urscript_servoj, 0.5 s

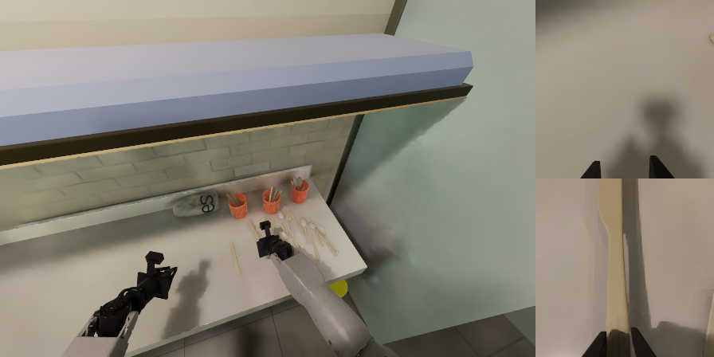R joints -9 -5 35 78 -25 -36 -8, 580 87 33, 59 40 -70, 41 -90 -17, 12. L joints -35 28 15 -117 24 34 13, 410 396 159, 76 -15 -64, -19 -98 0, 24. Torso joints -135. Base. Camera 157 61 849, 72 0 -70, 0 -100 0
servoj([-0.1504, -0.0908, 0.6086, 1.3550, -0.4287, -0.6262, -0.1400]) # right
rq_move(220) # right
servoj([-0.6194, 0.4940, 0.2690, -2.0371, 0.4124, 0.5922, 0.2235]) # left
rq_move(186) # left
set_torso([-0.135])
set_base([0.000, 0.000, 0.0000])

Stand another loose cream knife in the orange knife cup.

servoj([-0.2322, -0.2277, 0.7395, 1.4911, -0.3234, -0.6612, -0.0349]) # right
rq_move(237) # right
rq_move(183) # left
set_base([0.000, 0.000, -0.0003])
